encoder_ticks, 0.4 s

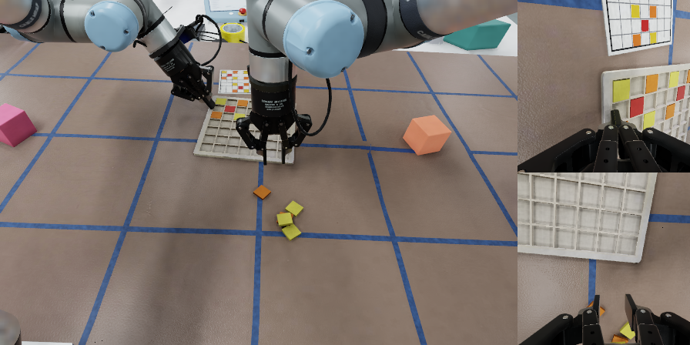R joints 115 -67 104 -122 -92 22, 450 -27 59, -9 -8 -99, 5 -100 8, 32. L joints -87 -130 -89 -54 58 8, 670 129 20, -4 -54 -84, -7 -83 55, 0. Camera 14 7 500, 67 -1 -75, 3 -100 3
3352,1291,3231,659,1000,2304,32,1054,566,1031,1436,2703,2144,0

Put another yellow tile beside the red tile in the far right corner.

3409,1185,3383,664,988,2304,33,1054,565,1031,1433,2705,2144,0
